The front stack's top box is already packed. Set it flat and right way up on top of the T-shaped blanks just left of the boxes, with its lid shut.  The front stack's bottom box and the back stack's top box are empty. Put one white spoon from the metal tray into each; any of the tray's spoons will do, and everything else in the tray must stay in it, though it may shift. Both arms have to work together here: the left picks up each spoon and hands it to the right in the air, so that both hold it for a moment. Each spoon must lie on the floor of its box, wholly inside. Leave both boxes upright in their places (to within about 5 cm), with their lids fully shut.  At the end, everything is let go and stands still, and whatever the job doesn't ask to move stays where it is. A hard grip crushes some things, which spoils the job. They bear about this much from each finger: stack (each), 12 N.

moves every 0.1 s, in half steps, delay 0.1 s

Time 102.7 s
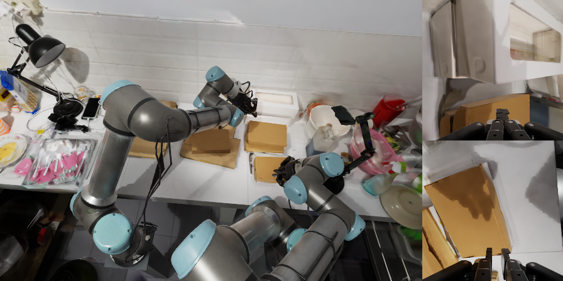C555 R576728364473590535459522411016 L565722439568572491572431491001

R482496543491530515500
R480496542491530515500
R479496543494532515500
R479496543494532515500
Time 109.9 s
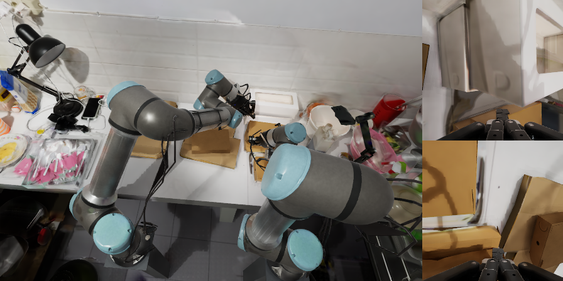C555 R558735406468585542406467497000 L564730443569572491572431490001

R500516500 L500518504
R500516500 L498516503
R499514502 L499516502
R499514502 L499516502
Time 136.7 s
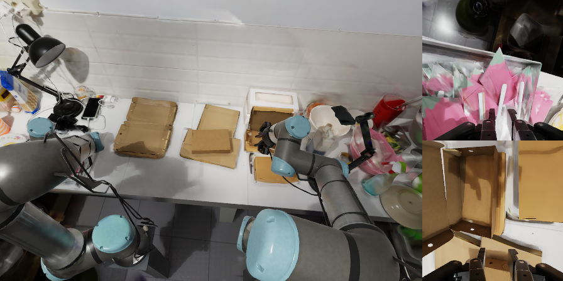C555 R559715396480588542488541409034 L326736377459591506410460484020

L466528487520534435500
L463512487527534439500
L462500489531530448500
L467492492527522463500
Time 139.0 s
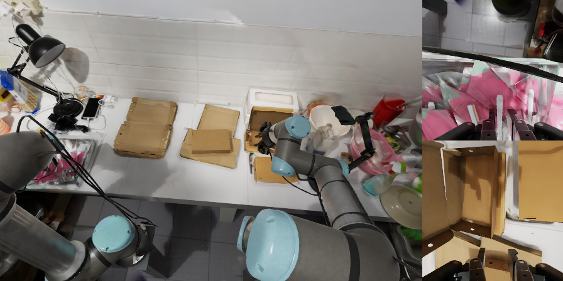C555 R559715396480588542488541409034 L318745374499597526400500496020

L503526499
L503522499
L503518499
L504514498
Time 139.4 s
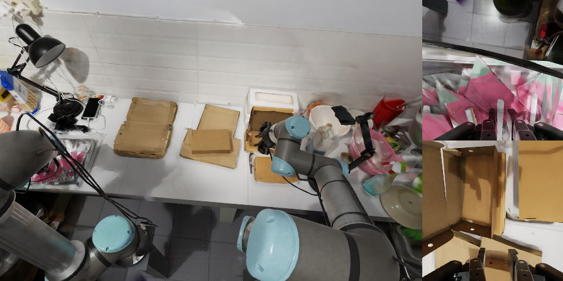C555 R559715396480588542488541409034 L318747374499597526400500495020

L502510497
L502506497
L501504498500500500481
L501504498500500500481
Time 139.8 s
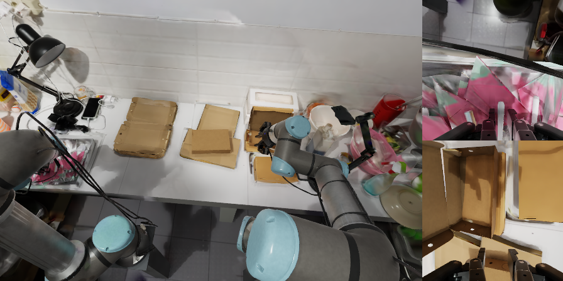C555 R559715396480588542488541409034 L318748374499597526400500495020

L501504498500500500481
hold
L501502498500500500492
L501502498500500500495
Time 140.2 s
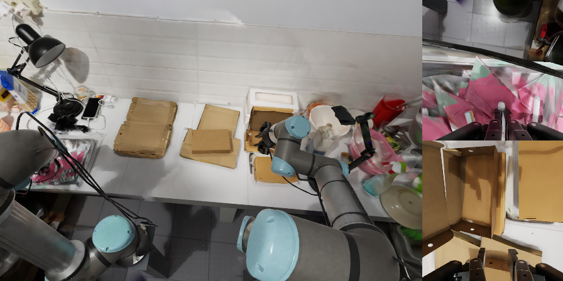C555 R559715396480588542488541409034 L319749374499597526400500495006

L501500498500500500495
L501500498500500500495
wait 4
L500492500
L500484500
L500476500
L499468502
L498460503
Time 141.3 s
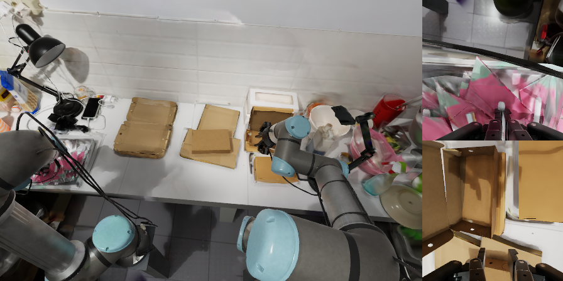C555 R559715396480588542488541409034 L319748373499597525400501495006

L497456505
L497454505
L497452505
L498450503
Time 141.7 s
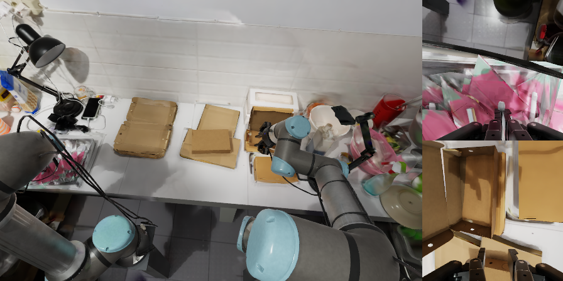C555 R559715396480588542488541409034 L319743373499597526400501495006

L498450503
L498450503
L498450503
L498452503
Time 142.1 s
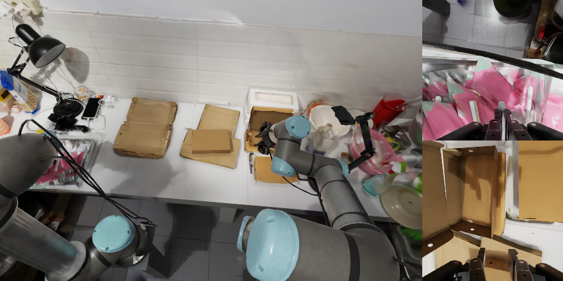C555 R559715396480588542488541409034 L319738373499597526400501495006

L498452503
L498462503
L498472503
L497482505
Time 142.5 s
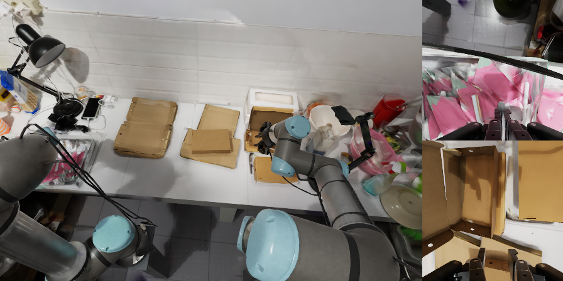C555 R559715396480588542488541409034 L319734373499597526400501495006

L497488505
L498492503
L498496503
hold
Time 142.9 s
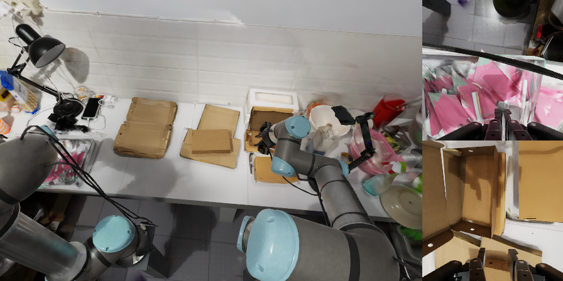C555 R559715396480588542488541409034 L319732374499597526400500495006

hold
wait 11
L504498505
L513498522499506502495
L529498545501512503495
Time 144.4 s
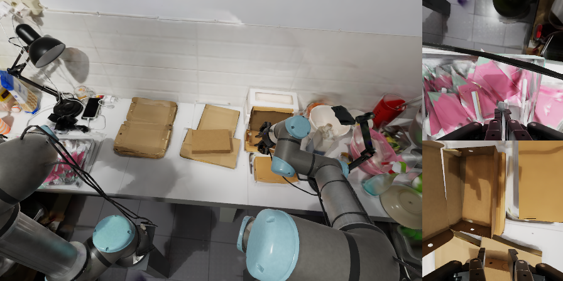C555 R559715396480588542488541409034 L319732374499597526400500495006

L550496576500520504495
L575494609500528507495
L603494640502536508495
L632492665503544511495
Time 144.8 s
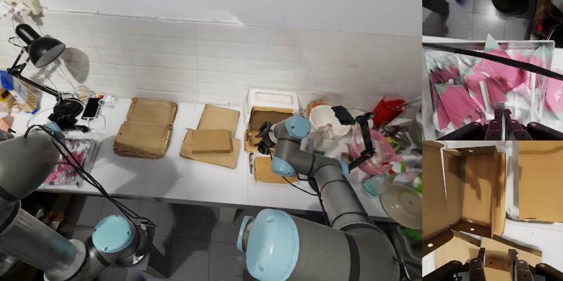C555 R559715396480588542488541409034 L325732384499597526400498504006

L664492686505552512495
L636494646503542511495
L664492655505548512495
L694492662505552512495
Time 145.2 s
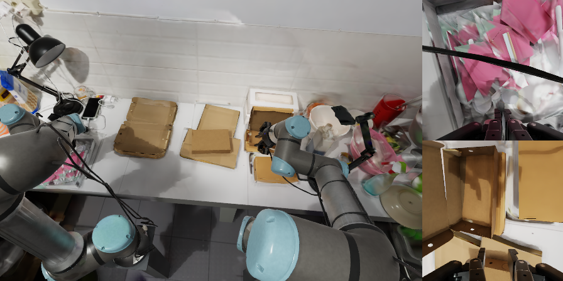C555 R559715396480588542488541409034 L341731402500596527402494521006

L663494629504542509495
L703492639506550510495
L741490643507556511495
L701492612508546510495
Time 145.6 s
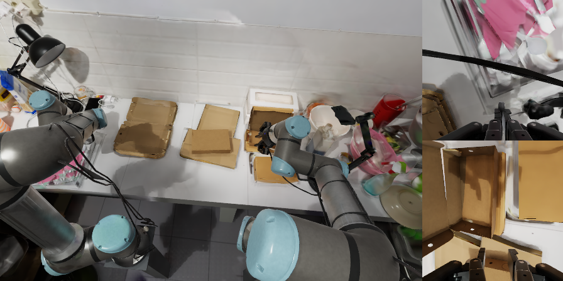C555 R559715396480588542488541409034 L362730419501596529409489539006

L745490616510554511495
L685494580508540507495
L734490583509550508495
L784488578511558509495
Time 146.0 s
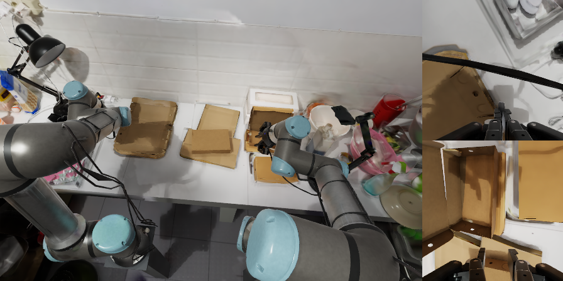C555 R559715396480588542488541409034 L391729434504595532420484558006

L739490560510548506495
L787488550512556507495
L715492530509542505495
L761488518510550506495
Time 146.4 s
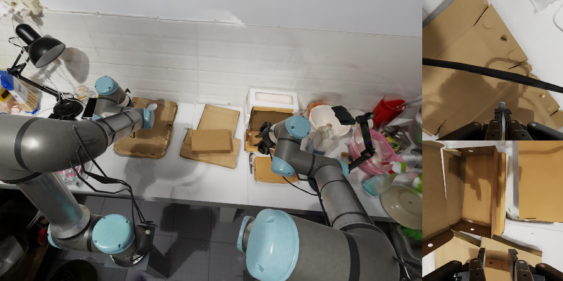C555 R559715396480588542488541409034 L419728441508594534434479572006

L803486499513558505495
L751488493511548504495
L786486472512554503495
L709490473511540502495
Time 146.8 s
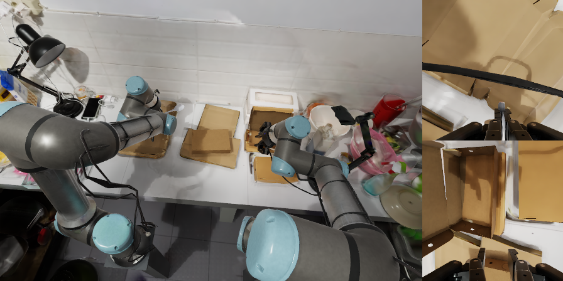C555 R559715396480588542488541409034 L451726442513592536451474583006

L746488451511546502495
L774486426513552501495
L724488436511542502495
L748486412512548500495
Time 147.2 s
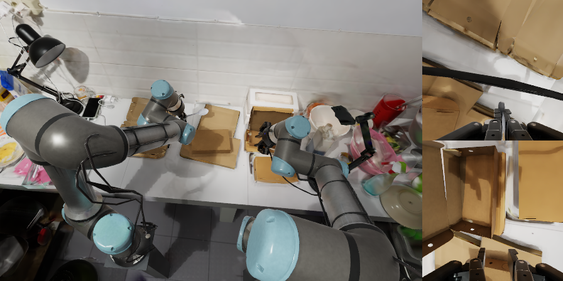C555 R559715396480588542488541409034 L480725437520591537468470590006

L751484391513550498495
L699488409510540499495
L707486390510542499495
L701486377510542499495
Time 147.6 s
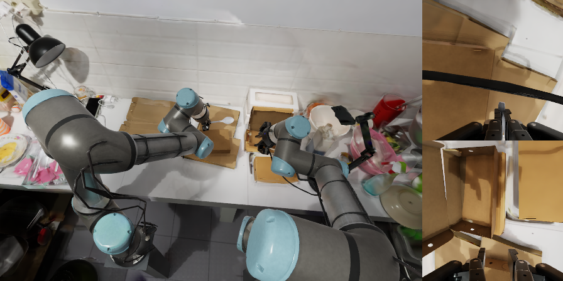C555 R559715396480588542488541409034 L508723427527589537486466593006

L701486366511544497495
L691486362509542496495
L666488369509538496495
L634490389507530497495
